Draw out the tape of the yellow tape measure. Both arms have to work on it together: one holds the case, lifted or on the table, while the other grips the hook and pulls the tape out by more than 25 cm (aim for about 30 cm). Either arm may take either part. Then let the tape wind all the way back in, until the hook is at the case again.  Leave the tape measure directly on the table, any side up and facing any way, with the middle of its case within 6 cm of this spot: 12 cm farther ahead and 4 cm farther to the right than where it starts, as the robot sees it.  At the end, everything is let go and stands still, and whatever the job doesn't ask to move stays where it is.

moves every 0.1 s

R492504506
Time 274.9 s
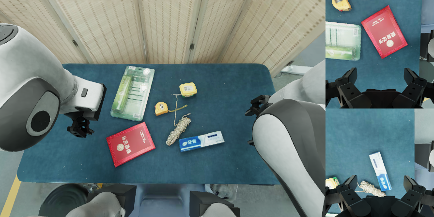C567 R574618279501600501489501401085e561534161 L447621287498600500491499400085e437534170

R483508512500499500500
R466516526500497500500
R450524537499496501500
R438532546498494501500
R432535551497494501500
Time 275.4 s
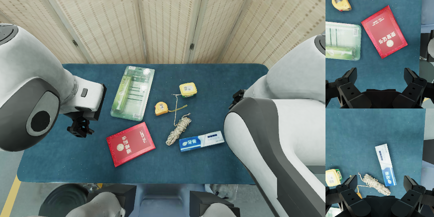C567 R561622288502600503496504400085e562531169 L447621287498600500491499400085e437534170

R430537555497493501500
R430537556497492502500
R431538556497492502500
R432539556496492502500
R433542556496492502500
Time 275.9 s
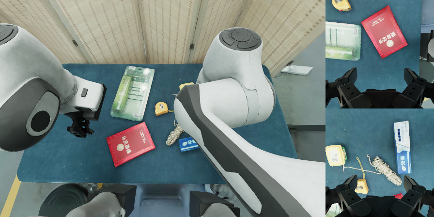C567 R537634305501600503508503400085e560526195 L447621287498600500491499400085e437534170

R433545556497491501500
R436550555497491501500
R439555554498491500500
R444562550498492500500
R448567547498493499500
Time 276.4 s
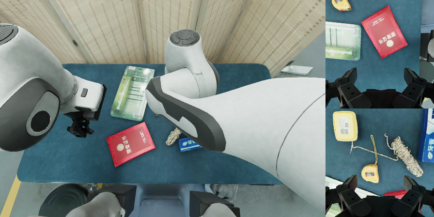C567 R515650321500600501521501402085e556531223 L447621287498600500491499400085e437534170

R459568538499495499500
R468567531499496500500
R479556522
R488544516500498499500
R494527512
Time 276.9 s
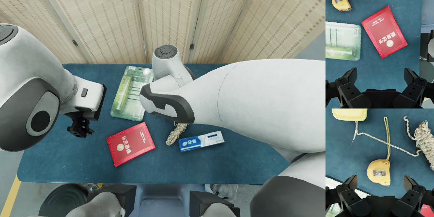C567 R505670328499600499526499404085e552541242 L447621287498600500491499400085e437534170

R497514510
R498507508
R498504506
R499504505
R499505504
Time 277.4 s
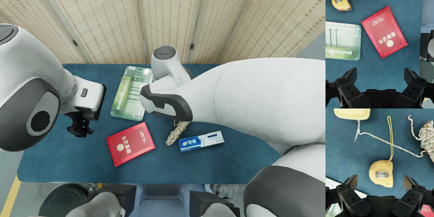C567 R505671329500600500527500404085e552542244 L447621287498600500491499400085e437534170

R499505503
R499505503
R499504502
R500502501
hold
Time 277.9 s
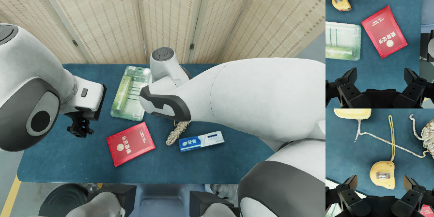C567 R505673330500600500526500403085e551543245 L447621287498600500491499400085e437534170

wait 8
R494505495
R488510491
R488525491
R491539492
R496544494
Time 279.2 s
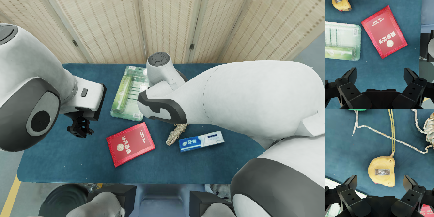C567 R501678328500600501527501404085e550545247 L447621287498600500491499400085e437534170

R500544498
R502536500
R501528501
R500517502
R499509503
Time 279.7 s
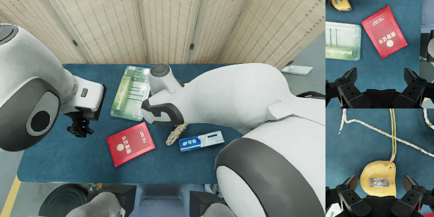C567 R502689327500600500527500404085e548550252 L447621287498600500491499400085e437534170

R498504504
R499502504
R499502503
R500503502
R500503500
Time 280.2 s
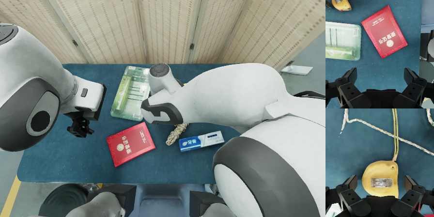C567 R502689328500600500526500404085e548550252 L447621287498600500491499400085e437534170

hold
hold
hold
hold
hold
R500499500500500500460
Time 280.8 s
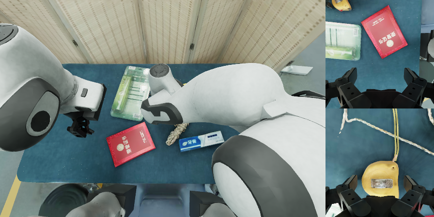C567 R501690328500600500526500403083e547551253 L447621287498600500491499400085e437534170

R500499500500500500460
R500499500500500500460
R500499500500500500460
R500499499500500500460
R500499499500500500460
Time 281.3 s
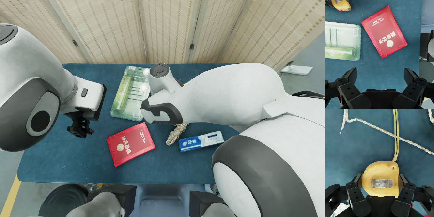C567 R501690328500600500526500403063e547551253 L447621287498600500491499400085e437534170

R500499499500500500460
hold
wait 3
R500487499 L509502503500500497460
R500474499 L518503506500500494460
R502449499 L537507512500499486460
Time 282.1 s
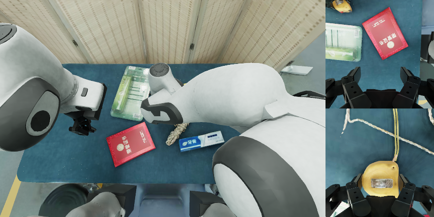C567 R501688329500600501526501404063e548549251 L449620288501600500492501400067e437534171

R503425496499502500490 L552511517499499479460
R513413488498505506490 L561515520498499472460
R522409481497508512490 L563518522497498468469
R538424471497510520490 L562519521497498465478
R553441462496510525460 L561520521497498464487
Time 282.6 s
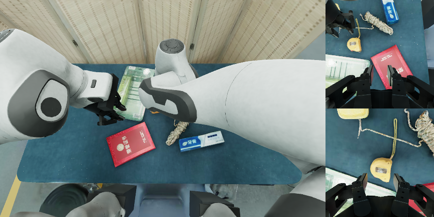C567 R505660329487599502515504401045e554537237 L471623294537593501495503400025e432531180

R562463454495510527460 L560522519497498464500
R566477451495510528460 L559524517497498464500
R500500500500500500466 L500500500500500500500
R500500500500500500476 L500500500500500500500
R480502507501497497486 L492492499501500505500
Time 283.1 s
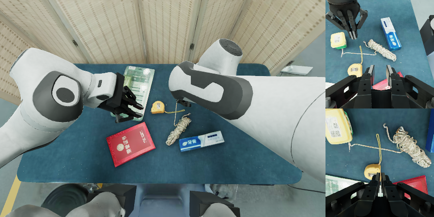C567 R521653322470595501505502400002e560530223 L483628298560580499496502400023e428528191

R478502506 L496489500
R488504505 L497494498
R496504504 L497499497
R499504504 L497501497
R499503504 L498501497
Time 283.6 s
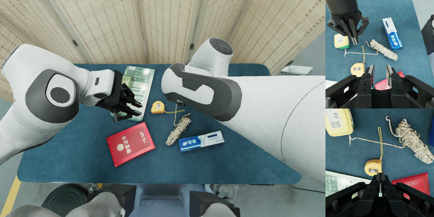C567 R517653322470596501506503400001e560531225 L482625298559580501497503400023e428529189

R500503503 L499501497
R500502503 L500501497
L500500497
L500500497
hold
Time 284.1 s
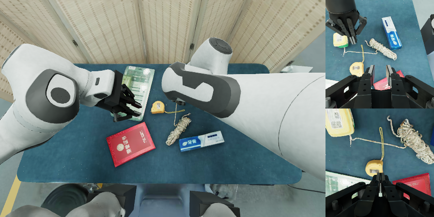C567 R517654323470595501506503400001e560532226 L482625298559581500497502400023e428529189

hold
hold
hold
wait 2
L489498500
L478495500
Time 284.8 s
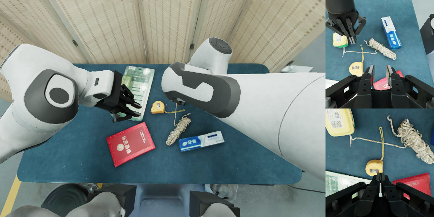C567 R516654323470595501506503400001e560532226 L482625298559581500497502400023e428529188

R490505502500500497540 L455490500
R480511506500500495540 L438484501
R462523513499500488540 L432481502
R445535519499501482540 L433479503502500497500
R441545522499501481540 L448482504502501498500
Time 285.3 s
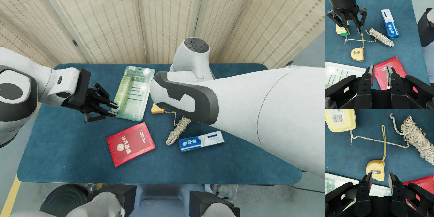C567 R508658325484599501508502400037e557535232 L459621296558581501499501400023e427530183

R444552523499501482540 L462486505502502498500
R463549520499502486540 L480491505501503499500
R481544517498502490534 L491495506501503499500
R495529514498502493525 L497498506
R502514511499502496515 L498499506
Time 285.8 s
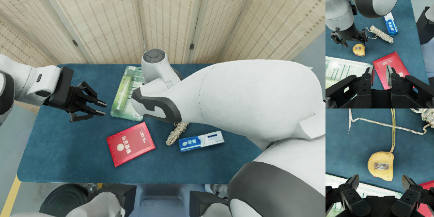C567 R495673329497600500509501400079e549544246 L453619296558581501500502400023e427531181

R503504507499502497506 L498499506
R502499504499501497500 L498499506
R501498501 L498499506
R501499499499501497500 L499500505
L500501504
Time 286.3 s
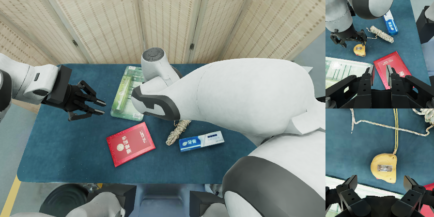C567 R496674331499600500508500400085e548546247 L452618297559581501498503400023e427531182

L502501503
L502500502
L502499501
hold
hold
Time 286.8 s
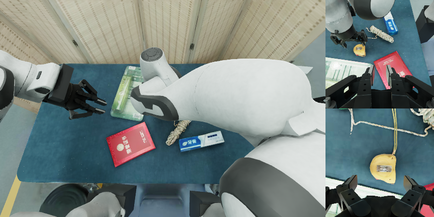C567 R496674330500600500507500400085e547546247 L452619298559581500497503400023e427530184

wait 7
R502508497500501501500
R504516494500502501500
R504529494500503501500
R504539495501504501500
R502541498502503501500
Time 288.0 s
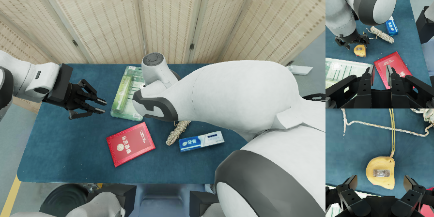C567 R497681329501600498505498400085e546548249 L452618298559581501497503400023e426530183

R501539499
R499531500 L500501499
R498523501 L500502499
R498512503 L500502499
R498505504 L500502499
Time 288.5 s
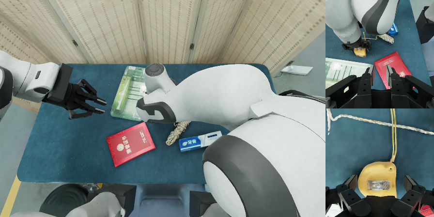C567 R497691327501600498504498400085e545553254 L452618298559581501497503400023e426530183

R498501505 L500502499
R498499505
R499499505
R499500503
hold
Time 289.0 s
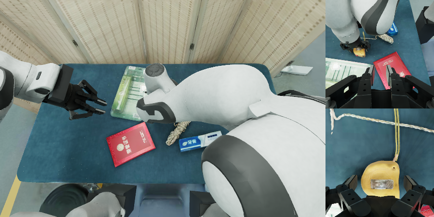C567 R497691329500600500503500400085e544553254 L452618297559581500497502400023e426530183

hold
hold
R501501498
R501501498
R501500498
R501500499
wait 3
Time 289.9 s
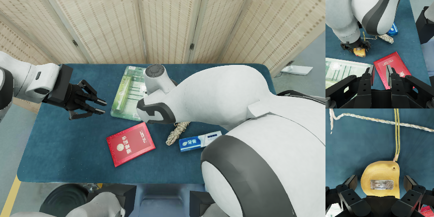C567 R497692329500600500503500400085e544553254 L452618297559581500497502400023e426530183

R500499500500500500460
R500499500500500500460
R500499500500500500460
R500499500500500500460
R501500500500500500460
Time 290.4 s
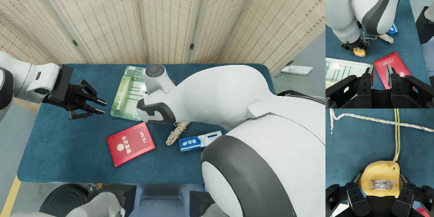C567 R497692329500600500503500400063e544553254 L452618297559581500497502400023e426530183

R500499500500500500460
R500499500500500500460
R500499500
R501499500
R501500500
R501499500
R501486500 L510501501500500499500
R501473500 L519503502500500498500
R502446499 L539508504500500494500
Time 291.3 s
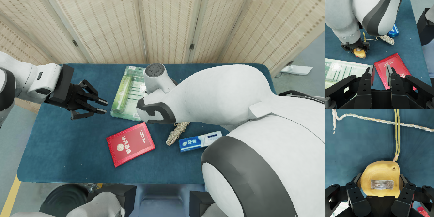C567 R497689330500600501503501400063e545551252 L454619298561579501499503400023e426530184

R504423496 L555511506499500491500
R515411487498500506490 L568516507499500488500
R525407478497501513490 L573520508498501486500
R542423467497500520490 L574525508498501485500
R557439460497499525490 L573527509498502484500
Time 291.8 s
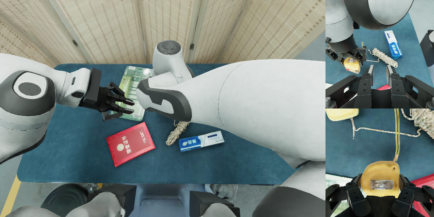C567 R502662329487599502500502400063e553538238 L479622299575566502502502400023e425529190

R566459453498499527490 L572530509499502485500
R568472451499499529490 L571532510499502485500
R561480453500498525490 L568534510499502488500
R552482456501497522490 L565535511500502490500
R536483466501497517490 L556533512500502495500
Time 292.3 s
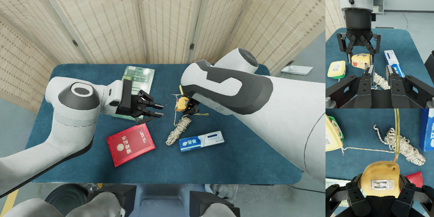C567 R529655315459591500498499400063e562529220 L504632299587550502503499400023e431526207

R522483473501497514490 L550530514
R507485483502497510490 L542525514
R497487490502497507490 L536520513502502501500
R491488494502497505490 L526514511502502501500
R490489496501497505490 L517510510502502501500
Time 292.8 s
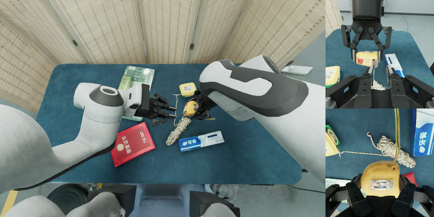C567 R535653311454589500498499400063e563528215 L516639300587549501503498400023e439526217

R489490497501497505490 L511506509503502501500
R490491497501497505490 L508504509503502501500
R491492499501498504490 L508503508502502501500
R494494500501499503490 L508503508502502501500
R497496500 L508503507
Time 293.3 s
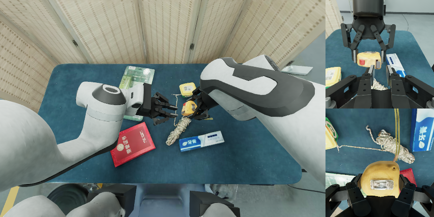C567 R532651310450587500500500400063e562528214 L517639302587549501502499400023e441527218

L506504504
L503503502
R502501500 L501502501
R502502500
R501502500 L499498499
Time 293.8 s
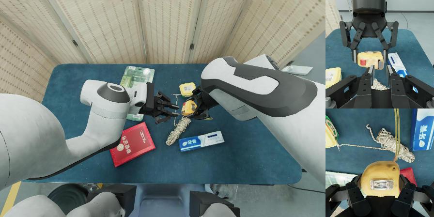C567 R532650310449586500500500400063e562528213 L519640303587550501501500400023e443527220

L499498499
L499498499
L499498499
L499498499
L499498499
L499498499
L499498499
L502498499
L504498499
L509499499
L512500499500500501500
L513502499
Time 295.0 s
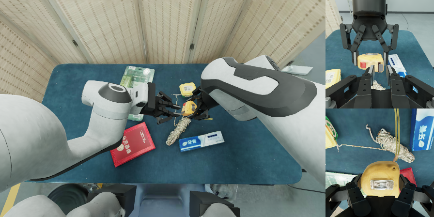C567 R532651310449586500500500400063e562528213 L520640303587549501501500400023e443527220

L513504500
L511505501
L510506502
L507506502
L505507503
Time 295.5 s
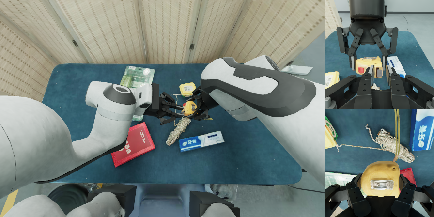C567 R532651310449586500500500400063e562528213 L523640302587549501501500400023e444527220

L504507503
L503507504
L503506503
L503506503
L503505503
L502504502
L501503502
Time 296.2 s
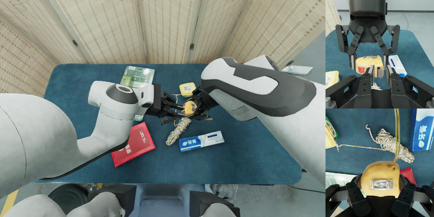C567 R532651310449586500500500400063e562528213 L524641303587550501501500400023e445527221

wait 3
L500498499
L499498499
L499498499
L499498499
L499498499
L499498499
L499498499
L499498499500500500477
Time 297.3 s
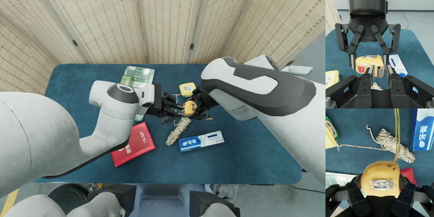C567 R532651310449586500500500400063e562528214 L524642303586550501501500400021e445527222

L499498499500500500477
L499498499500500500481
L499498499500500500489
L493495499500500500490
L488492499500500500490
L471483498
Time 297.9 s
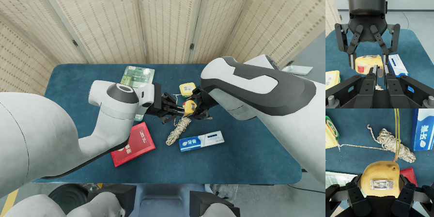C567 R532650310449586500500500400063e562528214 L523641303586551501501501400011e444527221

R501501498 L455474498
R502501498 L437463497
R502501498 L425456497
R502501498 L418452496499499498490
R502500498 L416451495499498498490
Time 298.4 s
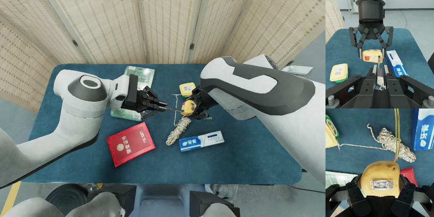C567 R532650311449586500500500400063e562528214 L503629304586552500499501400010e433526209

R502500498 L418452494498498498490
R502500498 L420453494
R502500498 L422454493
R502500498 L424455494
R502500498 L431458495
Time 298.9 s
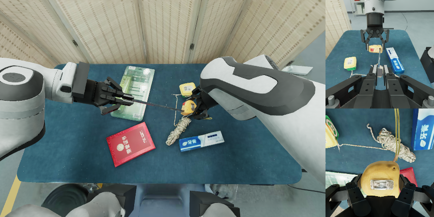C567 R532651310449586500500500400063e562528214 L474613303586550503502503400010e424529194

R502500498 L438461496
R501500498 L452470496497501500490
R501500498 L463476497497501500490
L477485497497501500490
L487490497497501500490
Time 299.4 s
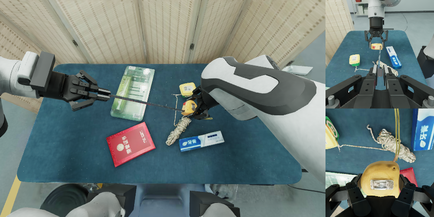C567 R532651310449586500499500400063e563528214 L460605302586550503502503400010e422530189

L492494497497501500490
L493495497497501500490
L493495497497501500490
L493495497497501500490
L494495497497501500490
